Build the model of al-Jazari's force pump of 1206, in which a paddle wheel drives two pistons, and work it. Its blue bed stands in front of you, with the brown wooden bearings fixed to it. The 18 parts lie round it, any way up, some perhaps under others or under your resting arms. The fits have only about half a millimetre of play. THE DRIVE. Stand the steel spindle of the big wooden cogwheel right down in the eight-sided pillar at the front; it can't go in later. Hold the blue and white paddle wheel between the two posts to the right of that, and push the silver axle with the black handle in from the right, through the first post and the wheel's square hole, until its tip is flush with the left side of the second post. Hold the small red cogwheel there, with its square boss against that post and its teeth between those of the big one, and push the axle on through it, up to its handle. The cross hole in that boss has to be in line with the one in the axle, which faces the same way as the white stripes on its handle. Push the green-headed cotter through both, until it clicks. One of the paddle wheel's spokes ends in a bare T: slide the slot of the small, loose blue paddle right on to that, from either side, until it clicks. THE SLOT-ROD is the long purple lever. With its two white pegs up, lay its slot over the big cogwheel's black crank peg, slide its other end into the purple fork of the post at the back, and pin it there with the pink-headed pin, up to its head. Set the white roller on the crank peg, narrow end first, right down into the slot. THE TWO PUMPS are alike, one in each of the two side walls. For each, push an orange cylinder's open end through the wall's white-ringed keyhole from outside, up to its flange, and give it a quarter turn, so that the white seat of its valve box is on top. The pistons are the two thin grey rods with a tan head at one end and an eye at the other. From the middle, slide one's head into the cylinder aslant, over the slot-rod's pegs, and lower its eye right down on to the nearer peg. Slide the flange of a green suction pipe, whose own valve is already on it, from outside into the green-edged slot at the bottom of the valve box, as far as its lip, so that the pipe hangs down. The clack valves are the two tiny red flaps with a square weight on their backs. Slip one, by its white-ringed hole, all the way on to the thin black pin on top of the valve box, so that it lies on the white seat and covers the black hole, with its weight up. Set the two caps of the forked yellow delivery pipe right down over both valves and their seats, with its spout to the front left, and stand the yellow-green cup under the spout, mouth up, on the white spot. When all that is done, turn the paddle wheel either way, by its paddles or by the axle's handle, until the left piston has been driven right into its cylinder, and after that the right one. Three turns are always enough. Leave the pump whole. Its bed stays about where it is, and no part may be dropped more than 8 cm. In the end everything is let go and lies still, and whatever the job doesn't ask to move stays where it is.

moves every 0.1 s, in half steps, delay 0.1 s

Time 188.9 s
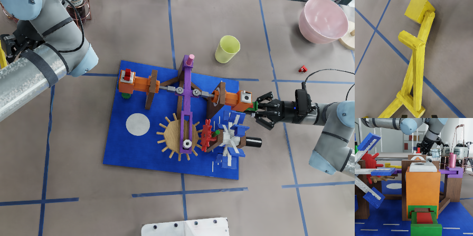C567 R598694338403524509509499600020 L421685357448579469558560555034

R492504500
R496502500
hold
hold
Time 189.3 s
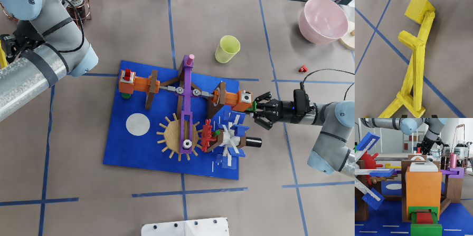C567 R596694338403524509509499600020 L421685357448579469558560555034

hold
R492502502
R488500502
R480500504
R476500504
R472500503500500498490
R470500503
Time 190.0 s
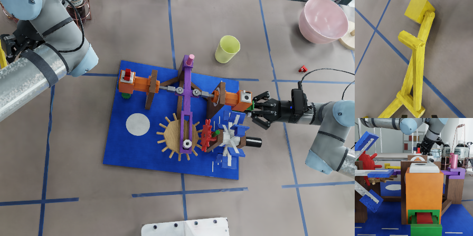C567 R594694338403524509509499600020 L421685357448579469558560555034

R470500503
R470500503
R474500501
R478500502
